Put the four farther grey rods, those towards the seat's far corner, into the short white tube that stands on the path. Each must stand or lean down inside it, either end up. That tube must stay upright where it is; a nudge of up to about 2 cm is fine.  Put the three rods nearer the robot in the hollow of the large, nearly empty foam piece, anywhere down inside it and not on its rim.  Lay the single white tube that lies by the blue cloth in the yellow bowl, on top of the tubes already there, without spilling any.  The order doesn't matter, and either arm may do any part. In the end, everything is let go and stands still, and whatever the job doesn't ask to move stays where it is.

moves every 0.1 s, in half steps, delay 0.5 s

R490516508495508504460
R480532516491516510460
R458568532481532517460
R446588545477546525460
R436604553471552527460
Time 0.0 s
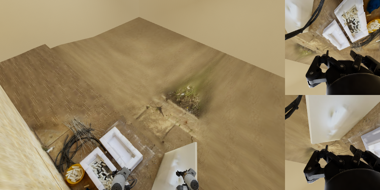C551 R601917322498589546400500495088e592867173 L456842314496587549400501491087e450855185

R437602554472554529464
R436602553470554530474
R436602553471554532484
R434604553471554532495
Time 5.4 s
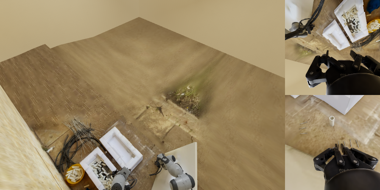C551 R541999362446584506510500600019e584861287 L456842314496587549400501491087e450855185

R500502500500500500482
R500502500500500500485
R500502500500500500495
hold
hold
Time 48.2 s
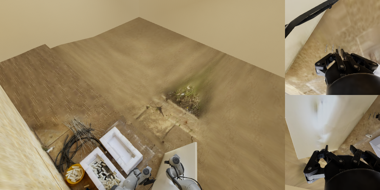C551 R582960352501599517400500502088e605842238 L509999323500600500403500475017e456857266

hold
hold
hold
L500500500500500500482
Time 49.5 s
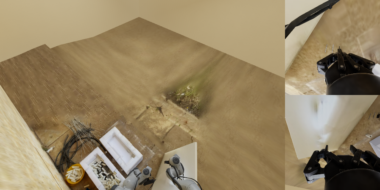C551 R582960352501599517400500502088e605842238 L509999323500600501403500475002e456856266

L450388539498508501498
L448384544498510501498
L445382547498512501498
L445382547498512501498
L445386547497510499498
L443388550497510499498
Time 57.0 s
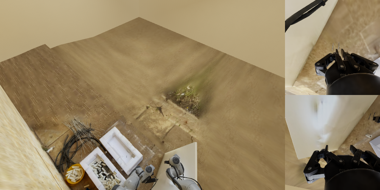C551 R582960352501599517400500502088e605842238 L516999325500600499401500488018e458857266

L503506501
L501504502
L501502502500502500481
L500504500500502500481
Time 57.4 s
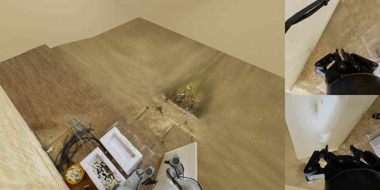C551 R582960352501599517400500502088e605842238 L516999323500600500401500489018e459858267

L500504500500500500484
L500504500500500500494
hold
hold
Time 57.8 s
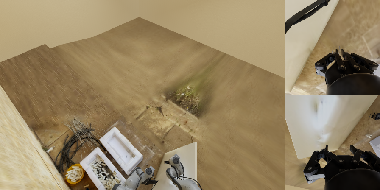C551 R582960352501599517400500502088e605842238 L516999323500600500401500489017e459858268

L498490501
L495478504
L480444516
L464418525498502501498
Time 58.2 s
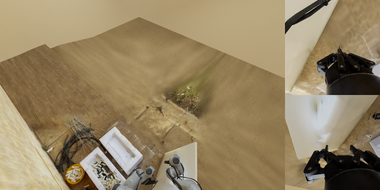C551 R582960352501599517400500502088e605842238 L516999323500600500401500489002e459858267

L448398538498504501498
L441394542497506499498
L440394547497506499498
L438394547497506499498
L442394546498506501498
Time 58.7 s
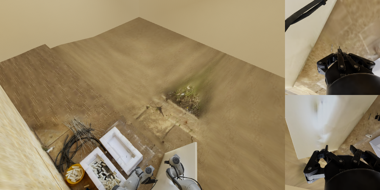C551 R582960352501599517400500502088e605842238 L514999326500600501401500489002e458855263

L440394547497506499498
L436402553497506499498
L431412557497506499498
L420442567497506499498
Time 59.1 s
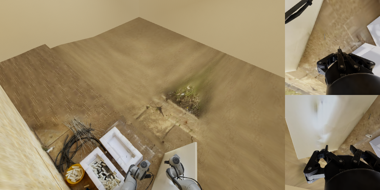C551 R582960352501599517400500502088e605842238 L502980336500600501400500493002e455849249

L414464573497506499498
L404494583497506499498
L401502586498506501498
L406518582498506501498
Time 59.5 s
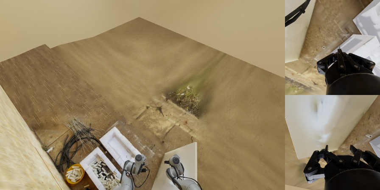C551 R582960352501599517400500502088e605842238 L488958347500600501400500497002e453847242

L409530579500506500498
L418548574499506498498
L423556570
L448542550500504500498
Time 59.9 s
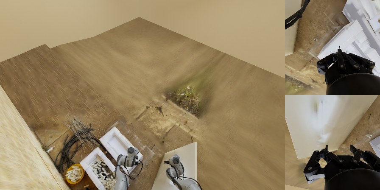C551 R582960352501599517400500502088e605842238 L469952363500600500400500501002e448849250

L467526533
L489504510
L497496503
hold
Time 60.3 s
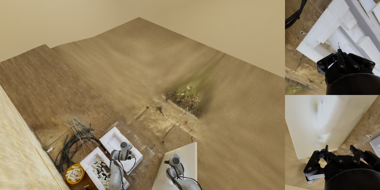C551 R582960352501599517400500502088e605842238 L450960378500600500400500504002e441855264

hold
hold
hold
L502522499
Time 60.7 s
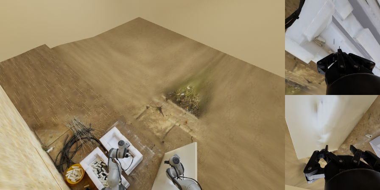C551 R582960352501599517400500502088e605842238 L443966384500600500400500505002e438859271

L502546499
L501586502
L499606503
L500594500
L501568502
L498528501
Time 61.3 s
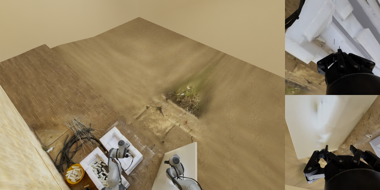C551 R582960352501599517400500502088e605842238 L444968384500600500400500506002e437860272

L498514501
L498508501500500500516
L498504501500500500516
L498502501500500500514
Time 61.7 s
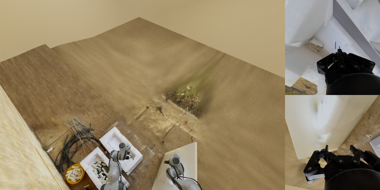C551 R582960352501599517400500502088e605842238 L444988384501600500400501506002e436866278

L498498501500500500505
hold
hold
hold
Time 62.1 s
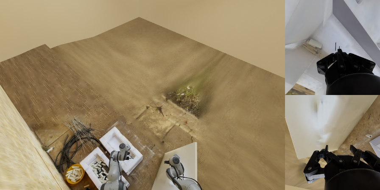C551 R582960352501599517400500502088e605842238 L444990384500600500400500506008e435867280

L501486497
L505474496
L519436487
L532412478
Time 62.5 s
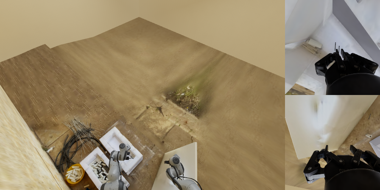C551 R582960352501599517400500502088e605842238 L444990384500600500400500506017e435867280

L543386466
L548382462
L559394456
L568408452
L585442440
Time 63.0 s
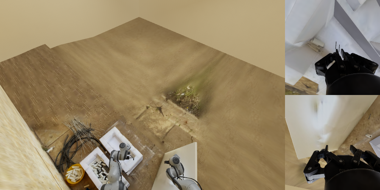C551 R582960352501599517400500502088e605842238 L446982383500600500400500506017e437864276

L597464432500498500500
L607492424
L609500425
L603520427502496499500
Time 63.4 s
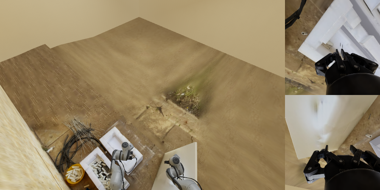C551 R582960352501599517400500502088e605842238 L457959376500600500400500506017e443854263

L599536433
L585568442
L577588447
L567606455
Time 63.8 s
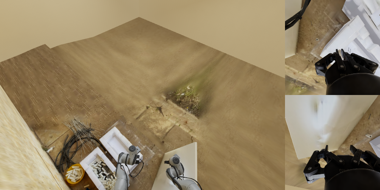C551 R582960352501599517400500502088e605842238 L478952362500600499400500506017e449849251

L567608457
L568608459
L567606457501498502500
L562602461
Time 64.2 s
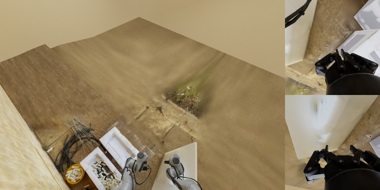C551 R582960352501599517400500502088e605842238 L498961348500600499400500504017e454848247

L559596464
L543568476
L529544485
L510514499
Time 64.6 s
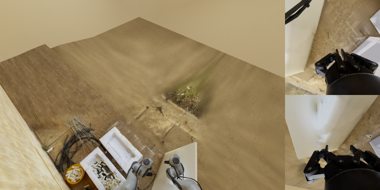C551 R582960352501599517400500502088e605842238 L512983338500600499400500504017e456852256

L502504499
hold
hold
hold
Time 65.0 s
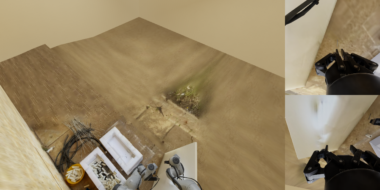C551 R582960352501599517400500502088e605842238 L523999330500600499400500504017e460858268

hold
L499510490502498499500
L498520477
L499526468500498500500
L501524472
L500518487
L499514498
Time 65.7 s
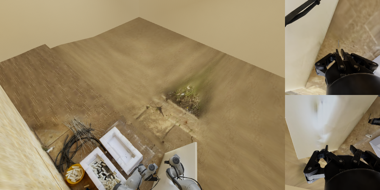C551 R582960352501599517400500502088e605842238 L524999330500600499400500503017e461859269

L501510502
L503506501
L503506501
L501506502
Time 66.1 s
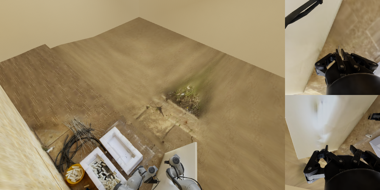C551 R582960352501599517400500502088e605842238 L523999325499600499400500502017e462859269

L501506502500498500483
L503504501500498500483
L503504501500500500485
L500498500499500498495
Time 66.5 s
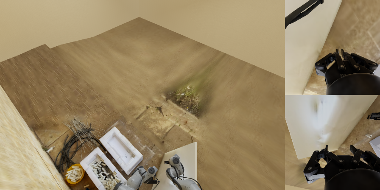C551 R582960352501599517400500502088e605842238 L523999324500600500400500502017e463860270

hold
hold
hold
hold
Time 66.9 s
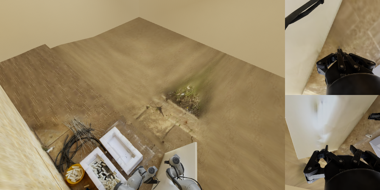C551 R582960352501599517400500502088e605842238 L523999325500600500400500501004e463860270

hold
hold
hold
hold
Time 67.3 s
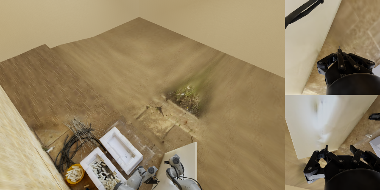C551 R582960352501599517400500502088e605842238 L523999325500600500400500501002e462860270

L498488501
L495474504
L474440518
L458416530
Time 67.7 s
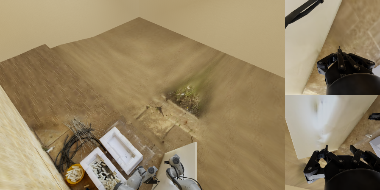C551 R582960352501599517400500502088e605842238 L523999325500600499400500501002e462860269

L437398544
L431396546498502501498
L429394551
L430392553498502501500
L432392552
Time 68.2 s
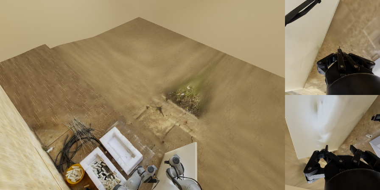C551 R582960352501599517400500502088e605842238 L520999327501600500400501501002e460856264

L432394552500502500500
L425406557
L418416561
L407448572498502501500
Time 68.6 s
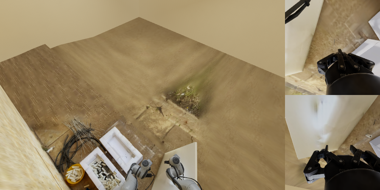C551 R582960352501599517400500502088e605842238 L506978338500600500400500502000e455849251

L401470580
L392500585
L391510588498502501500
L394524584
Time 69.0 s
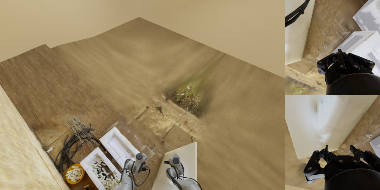C551 R582960352501599517400500502088e605842238 L490957349500600501400500503000e453847244

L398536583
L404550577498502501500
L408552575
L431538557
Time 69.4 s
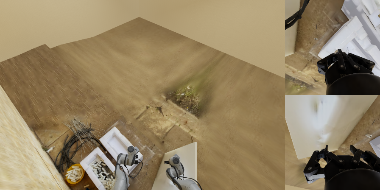C551 R582960352501599517400500502088e605842238 L469952365501600501400501504000e448850252

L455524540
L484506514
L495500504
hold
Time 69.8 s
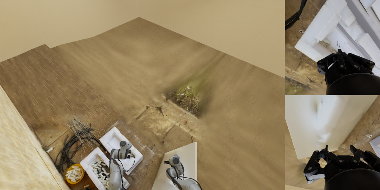C551 R582960352501599517400500502088e605842238 L448960381501600500400501505000e441856266

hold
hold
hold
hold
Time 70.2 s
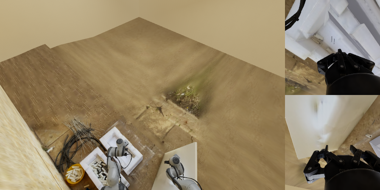C551 R582960352501599517400500502088e605842238 L440965388501600500400501505000e437861273

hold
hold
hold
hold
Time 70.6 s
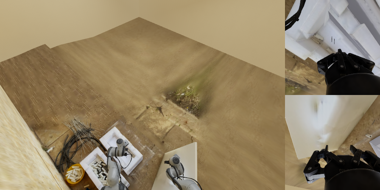C551 R582960352501599517400500502088e605842238 L440964388501600500400501505000e437861274

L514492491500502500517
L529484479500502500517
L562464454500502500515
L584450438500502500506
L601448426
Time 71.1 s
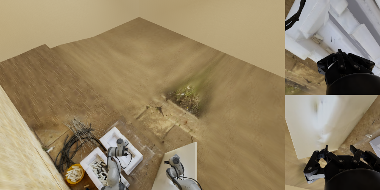C551 R582960352501599517400500502088e605842238 L440965388500600500400500505000e438861273

L605454424
L607476424501502497500
L608490423
L610504420
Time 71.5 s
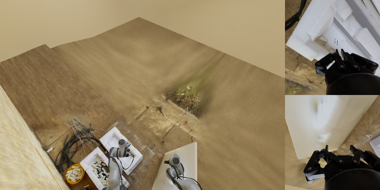C551 R582960352501599517400500502088e605842238 L448960383500600499400500507017e440858269

L610510422500502500500
L597536432
L583562441502502499500
L565600456
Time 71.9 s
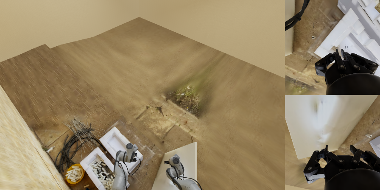C551 R582960352501599517400500502088e605842238 L470951368500600499400500508017e448851255

L555618463502502499500
L547626471
L545626471
L545616471502502499500
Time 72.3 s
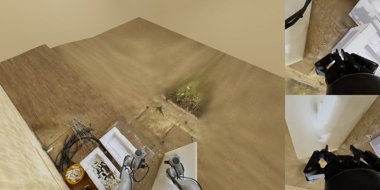C551 R582960352501599517400500502088e605842238 L492956352500600499401500510017e453848248

L544610474
L528580484
L517554490500502500500
L506518498
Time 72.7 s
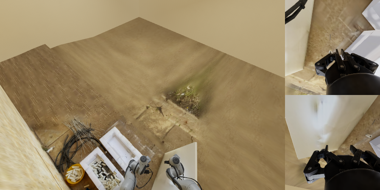C551 R582960352501599517400500502088e605842238 L504980344500600499401500511017e455851256

hold
hold
hold
hold
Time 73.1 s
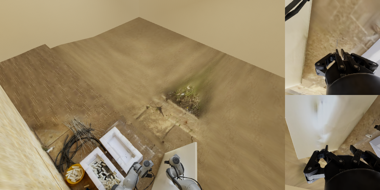C551 R582960352501599517400500502088e605842238 L512999339500600499401500513017e457858268

L500508487
L498518477
L500526470
L501526472
L501518485
L501512496
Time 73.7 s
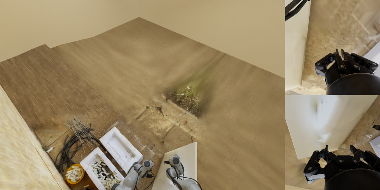C551 R582960352501599517400500502088e605842238 L512999338500600499401500513017e458859270

L499508503
L501508502
L503506501
L501504502
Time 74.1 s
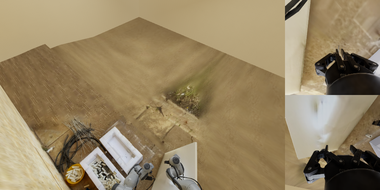C551 R582960352501599517400500502088e605842238 L512999333500600499401500513017e458859270

L501504502502500499482
L501504502502500499482
L502504499500500500485
L500502500500500500494
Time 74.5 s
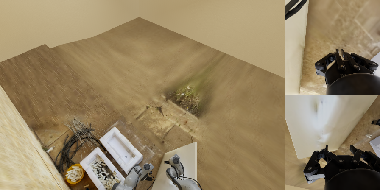C551 R582960352501599517400500502088e605842238 L512999333500600499401500513017e459860271

hold
hold
L498488501
L497476503
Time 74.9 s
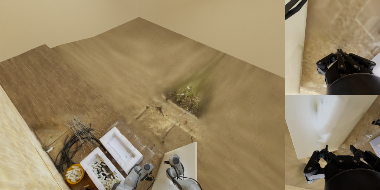C551 R582960352501599517400500502088e605842238 L512999333500600500401500513004e459860271

L484440510
L472414516
L456390526
L451384530498498501497
L450382533
L453384534497498499497
